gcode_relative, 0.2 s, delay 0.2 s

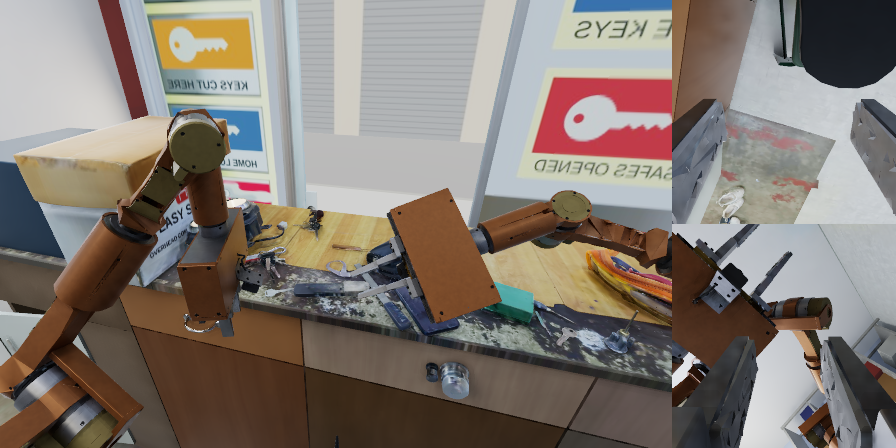R 743 -38 187, -10 93 -35, -67 -32 -67, 21. L 768 161 102, 0 0 -100, -100 -7 0, 42. Base. Camera 397 1 460, 88 0 -47, 0 -100 0

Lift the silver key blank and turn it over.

T1 G91 G1 X0.0 Y0.0 Z0.0 A0.0 B0.0 C0.0 S20.7
T2 G91 G1 X0.0 Y0.0 Z0.0 A0.0 B0.0 C0.0 S41.6
M100 (base) 6.3 -7.4 0.4
